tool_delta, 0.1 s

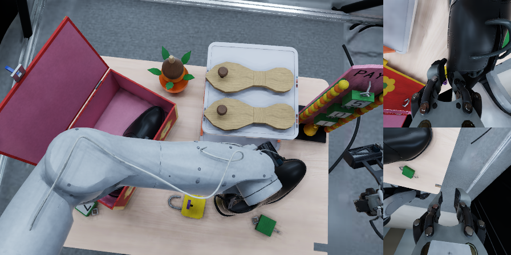R 402 754 6, 0 100 0, 97 0 23, 29. L 114 856 55, -1 100 -1, 51 0 -86, 5. Camera 943, 0 97 24, 100 0 0

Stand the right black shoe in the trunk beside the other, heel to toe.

R500500500500500500501 L508494474498499506495
